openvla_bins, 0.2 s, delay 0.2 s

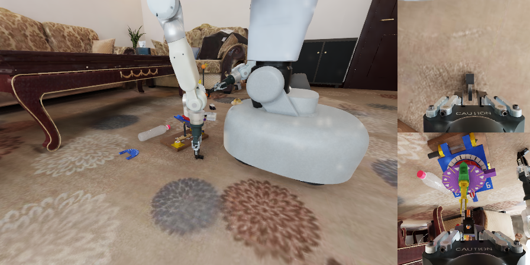R 71 -261 1062, -80 53 -29, 46 23 -86, 19. L -9 123 859, 1 91 42, -16 41 -90, 24. Camera 474, 0 -91 -41

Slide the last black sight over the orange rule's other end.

128 128 128 128 128 128 0 128 128 128 128 128 129 0
